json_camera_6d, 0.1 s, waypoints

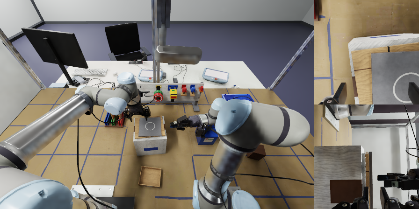R 92 128 831, -98 15 -13, -1 -68 -73, 21. L -107 95 819, 9 68 73, 100 -8 -5, 87. Camera 926, 0 -68 -73
{"right": {"position": [0.092, 0.128, 0.831], "rotation": [0.200, 0.713, -0.672, -0.009, -0.684, -0.729], "gripper": 0.021}, "left": {"position": [-0.107, 0.095, 0.819], "rotation": [-0.024, -0.732, 0.681, 0.995, -0.082, -0.053], "gripper": 0.087}}

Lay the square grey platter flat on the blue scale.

{"right": {"position": [0.093, 0.128, 0.832], "rotation": [0.204, 0.714, -0.670, -0.013, -0.682, -0.731], "gripper": 0.021}, "left": {"position": [-0.082, 0.111, 0.801], "rotation": [-0.029, -0.730, 0.682, 0.994, -0.091, -0.055], "gripper": 0.088}}
